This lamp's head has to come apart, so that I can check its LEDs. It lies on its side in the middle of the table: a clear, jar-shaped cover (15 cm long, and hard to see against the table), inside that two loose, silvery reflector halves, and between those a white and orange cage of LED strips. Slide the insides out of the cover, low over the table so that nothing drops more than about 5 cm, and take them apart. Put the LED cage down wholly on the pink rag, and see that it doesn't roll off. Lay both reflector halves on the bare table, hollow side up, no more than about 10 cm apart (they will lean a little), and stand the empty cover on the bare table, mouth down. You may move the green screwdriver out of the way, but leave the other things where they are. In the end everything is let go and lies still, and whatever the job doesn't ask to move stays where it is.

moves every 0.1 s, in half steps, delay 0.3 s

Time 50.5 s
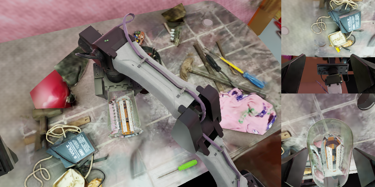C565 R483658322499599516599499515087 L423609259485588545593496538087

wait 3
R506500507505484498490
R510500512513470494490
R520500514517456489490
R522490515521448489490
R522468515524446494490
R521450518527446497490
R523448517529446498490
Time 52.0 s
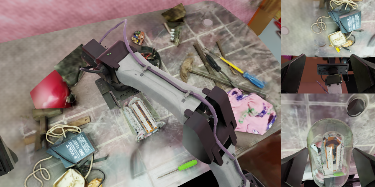C565 R493662320506597524580481557087 L423609259485588545593496538087

R524460515526450493490
R522462517526450495490
R509462516528462504490
R498460516530474516490
R497454514533484525490
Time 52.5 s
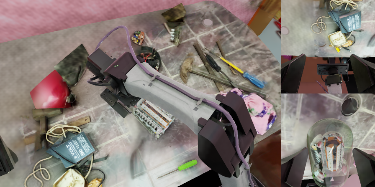C565 R498661319506595530561472574087 L423609259485588545593496538087

R500450513536490530490
R512450507533492527490
R519454501528494523490
R512458507526496522490
R507462511525496520490
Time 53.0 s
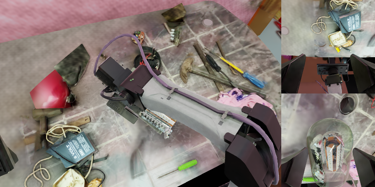C565 R503659316496592540557469576087 L423609259485588545593496538087

R495462519526496522490
R492460522528496523490
R494458521527496525490
R497456520527496525490
R497456518528498528490
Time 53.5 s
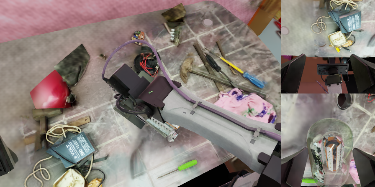C565 R505657313490589545558469575087 L423609259485588545593496538087

R496456516528496528490
R497458514528496528490
R496458516526496527490
R497460514525498524490
R499464515521498523490
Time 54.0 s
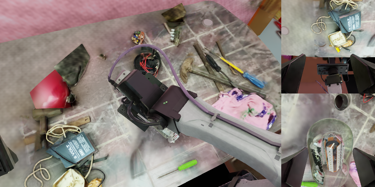C565 R508654312482584551561469573087 L423609259485588545593496538087

R500466513520498520490
R496468516519498518490
R499472515517498517490
R501474513516498514490
R499474515516498514490
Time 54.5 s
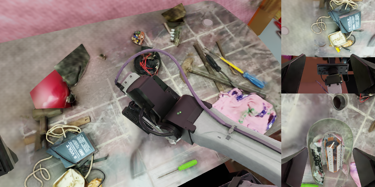C565 R509653310478581555562469572087 L423609259485588545593496538087

R496472518516498514490
R495474519514498514490
R493474519514498514490
R493474519514498514490
R493474519514498514490
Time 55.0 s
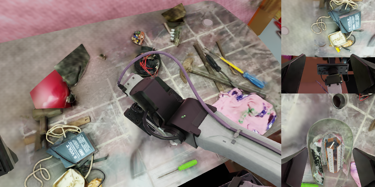C565 R510653310477580555563469571087 L423609259485588545593496538087

R491474518515498512490
R487480517511498511490
R487486512508498507490
R490494509504498506490
R496498505
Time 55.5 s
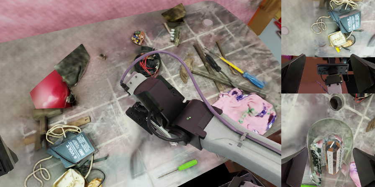C565 R510651311474577559564468570087 L423609259485588545593496538087

hold
hold
hold
hold
R492502504498502499490
